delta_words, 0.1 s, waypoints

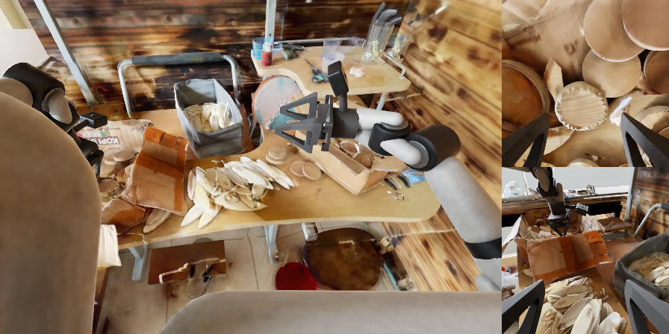R 68 284 409, -97 10 22, 22 0 98, 69. L -401 441 417, -12 98 16, 95 17 -28, 61. Base. Camera 483, 1 71 70, 100 -1 0

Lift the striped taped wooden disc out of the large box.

R away 1 tipaway 0 L left 2 down 2 away 1 tipaway 1 open 1 B500500500
